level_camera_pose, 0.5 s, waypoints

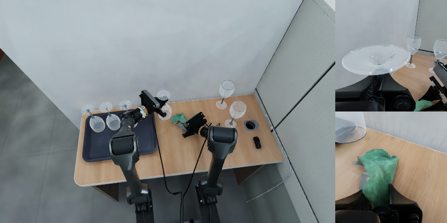R 89 1024 559, -49 62 61, 79 1 61, 28. L -33 847 616, 76 18 62, 63 0 -77, 7. Camera 1047, -2 84 54, 100 3 0
R522756390451562561579501561028 L492712404576518562563500423007

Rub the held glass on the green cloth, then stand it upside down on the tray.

R525750390438552558567496575000 L492712404576518562563500423000
